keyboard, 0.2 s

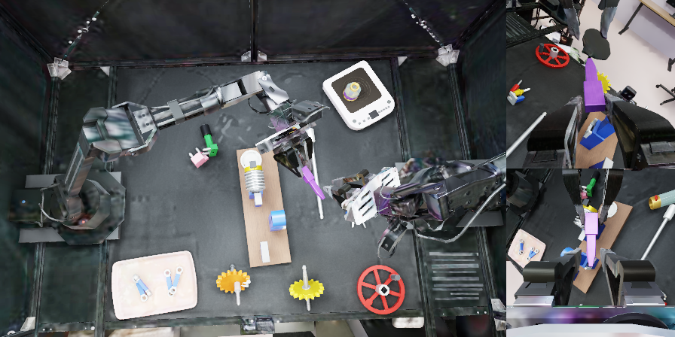R 164 765 147, -63 74 25, 71 42 56, 21. L 109 803 193, 45 30 -84, -73 -43 -54, 19. Camera 1053, 0 97 23, 100 0 0

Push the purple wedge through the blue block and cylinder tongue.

R> f1 L> x19
